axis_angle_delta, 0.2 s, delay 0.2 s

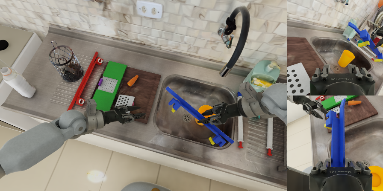R 471 -65 261, -13 61 -78, 92 -22 -32, 38. L 449 192 217, 53 -76 -37, -60 -65 47, 51. Camera 173 102 1025, 40 11 -91, 27 -96 0

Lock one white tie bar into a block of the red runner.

right position: -2.2 1.3 -0.8; rotation: -0.44 -0.88 0.18 8.6; gripper: 0.0
left position: 1.0 5.6 0.4; rotation: 0.38 0.32 0.87 5.4; gripper: 5.2
